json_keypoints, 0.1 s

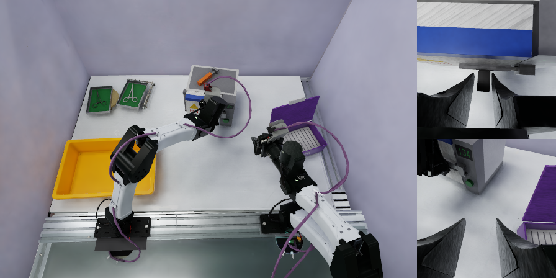R 289 -206 166, 92 34 -18, 35 -94 -1, 44. L 434 -25 107, 84 -10 -54, -13 -99 -2, 26. Camera -168 7 956, 49 -2 -87, -3 -100 1
{"right": {"points": [178.5, -247.2, 186.8, 278.1, -176.1, 166.0, 300.3, -236.1, 165.4]}, "left": {"points": [333.7, -12.9, 171.3, 431.1, -47.6, 106.3, 437.2, -2.1, 107.2]}}

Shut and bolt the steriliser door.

{"right": {"points": [179.2, -248.8, 186.3, 279.3, -178.4, 165.0, 301.0, -238.3, 164.4]}, "left": {"points": [334.3, -13.0, 172.5, 431.8, -49.7, 108.6, 438.3, -3.9, 108.9]}}
